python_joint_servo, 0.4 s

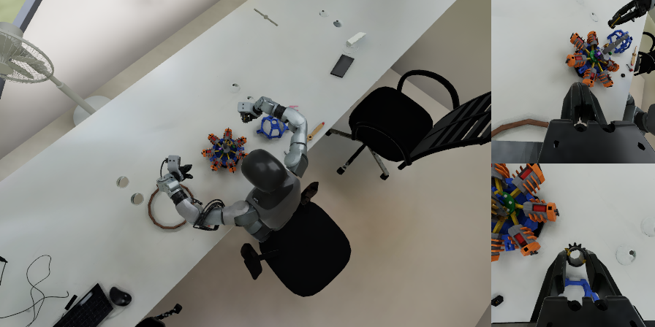R joints -75 -64 57 24 46 42 46, 369 -208 110, 37 34 -86, 70 -71 2, 25. L joints -76 64 -48 34 -48 46 -71, 346 162 152, 20 -74 -64, -74 -54 40, 0. Camera -76 196 1235, 23 -20 -95, -68 -74 -1
right.servo_j([-1.311, -1.121, 0.993, 0.418, 0.804, 0.740, 0.806])
right.gripper.move(0.025)
left.servo_j([-1.326, 1.112, -0.844, 0.598, -0.841, 0.807, -1.241])
left.gripper.move(0.000)

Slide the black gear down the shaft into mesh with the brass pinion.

right.servo_j([-1.517, -1.196, 1.029, 0.312, 0.775, 0.857, 1.002])
right.gripper.move(0.000)
